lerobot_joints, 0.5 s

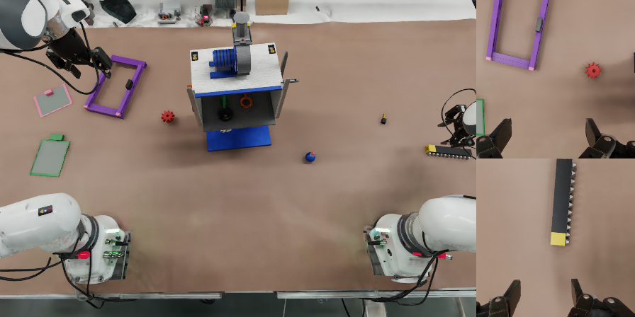R joints -8 -20 -25 -165 -13 153 71, 332 -704 140, 12 -3 -99, -99 2 -12, 60. L joints 17 -24 -26 -134 -8 116 -3, 436 453 333, 0 0 -100, 0 -100 0, 84. Camera -51 23 935, 35 0 -94, 0 -100 -1
{"right_j1.pos": -7.6, "right_j2.pos": -19.9, "right_j3.pos": -25.3, "right_j4.pos": -165.1, "right_j5.pos": -12.8, "right_j6.pos": 152.8, "right_j7.pos": 71.3, "right_grip.pos": 70, "left_j1.pos": 17.3, "left_j2.pos": -24.4, "left_j3.pos": -25.7, "left_j4.pos": -133.9, "left_j5.pos": -7.6, "left_j6.pos": 115.6, "left_j7.pos": -2.7, "left_grip.pos": 98}

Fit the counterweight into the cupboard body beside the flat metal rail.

{"right_j1.pos": -6.7, "right_j2.pos": -5.3, "right_j3.pos": -29.6, "right_j4.pos": -158.0, "right_j5.pos": -5.2, "right_j6.pos": 153.8, "right_j7.pos": 64.7, "right_grip.pos": 70, "left_j1.pos": 17.3, "left_j2.pos": -24.4, "left_j3.pos": -25.7, "left_j4.pos": -133.9, "left_j5.pos": -7.6, "left_j6.pos": 115.6, "left_j7.pos": -2.7, "left_grip.pos": 97}
